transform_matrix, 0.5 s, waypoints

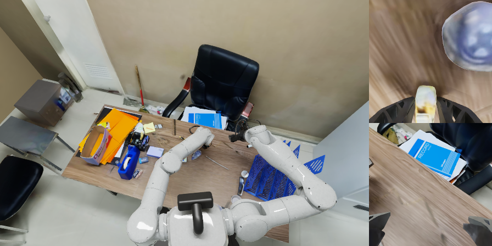R 463 -299 247, 55 14 -82, 28 -96 2, 79. L 544 -48 14, 28 23 -93, -79 61 -8, 20. Camera -91 33 1284, 54 -3 -84, -8 -100 -2
right matrix: 0.785 0.280 0.552 0.463 0.242 -0.960 0.142 -0.299 0.570 0.022 -0.821 0.247; gripper: 0.079
left matrix: -0.551 -0.788 0.275 0.544 -0.759 0.610 0.227 -0.048 -0.347 -0.084 -0.934 0.014; gripper: 0.020

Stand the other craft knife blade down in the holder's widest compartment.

left matrix: -0.480 -0.848 0.223 0.554 -0.833 0.521 0.187 -0.015 -0.275 -0.096 -0.957 0.074; gripper: 0.000
